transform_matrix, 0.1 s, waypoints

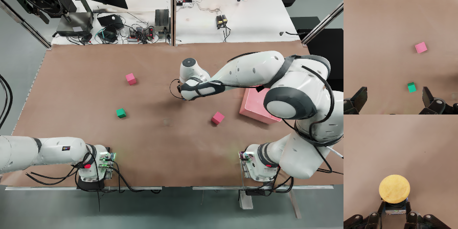R 409 -70 53, -4 -2 -100, -69 -73 4, 32. L 503 491 555, 5 2 -100, 7 -100 -1, 85. Camera -52 20 935, 35 1 -94, 0 -100 -1
right matrix: 0.725 -0.688 -0.038 0.409 -0.688 -0.725 -0.017 -0.070 -0.016 0.038 -0.999 0.053; gripper: 0.032
left matrix: 0.996 0.067 0.055 0.503 0.066 -0.998 0.017 0.491 0.056 -0.013 -0.998 0.555; gripper: 0.085

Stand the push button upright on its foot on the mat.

right matrix: 0.683 -0.701 0.205 0.411 -0.661 -0.713 -0.234 -0.078 0.310 0.024 -0.950 0.063; gripper: 0.000
